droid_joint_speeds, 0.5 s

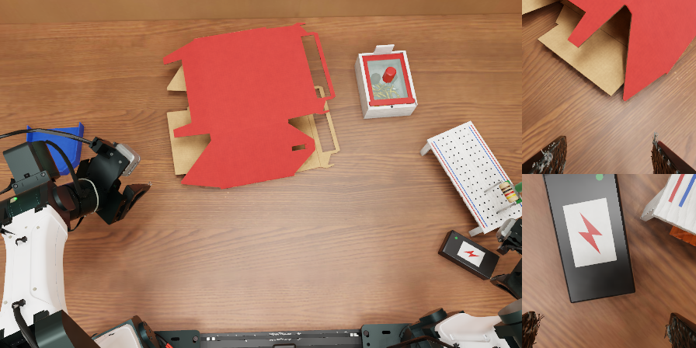R joints -66 91 52 -58 -15 -113, 131 -434 66, 19 22 -96, 72 -69 -1, 76. L joints 24 79 48 -40 41 61, 297 261 142, 50 -50 -71, -70 -72 1, 54. Camera 29 36 910, 33 -1 -94, -3 -100 0

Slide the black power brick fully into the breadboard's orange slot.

[0.08, 0.11, -0.19, 0.28, -0.02, 0.08, 0.20, 0.00, 0.00, 0.00, 0.00, 0.00, 0.00, 0.44]
